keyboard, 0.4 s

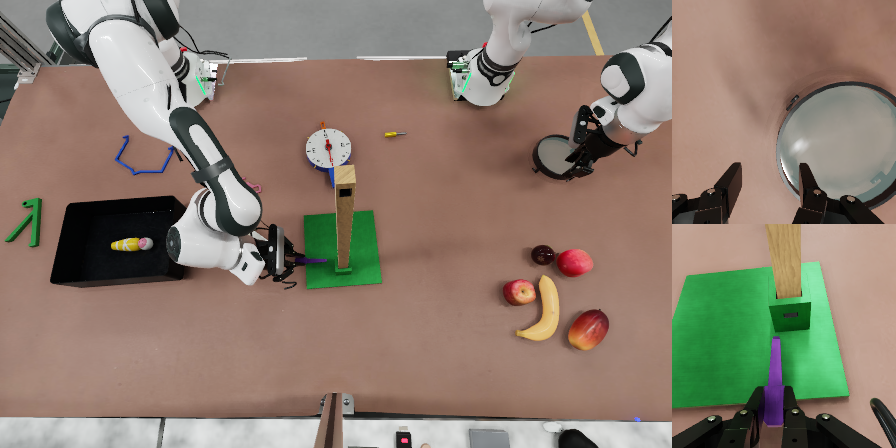R -118 884 204, 63 77 7, 4 6 -100, 19. L 681 844 474, 0 100 0, 38 0 92, 51. Camera 939, -1 94 33, 100 2 0

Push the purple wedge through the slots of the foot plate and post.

R> d3 f4 s1 x19 L> x1
